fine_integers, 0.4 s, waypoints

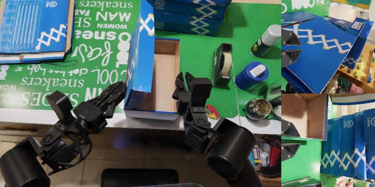R 463 -149 147, 88 1 -47, 0 -100 0, 13. L 386 62 226, 78 -57 -26, -46 -81 38, 8. Camera 161 -2 797, 34 1 -94, 3 -100 0
46282,-14948,14685,-26913,-19,-16096,1323,38557,6192,22585,20961,-2380,14051,840

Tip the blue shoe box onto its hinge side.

45775,-17762,14853,-26542,-1078,-15976,1008,39379,4487,22466,21138,-1623,13647,1004
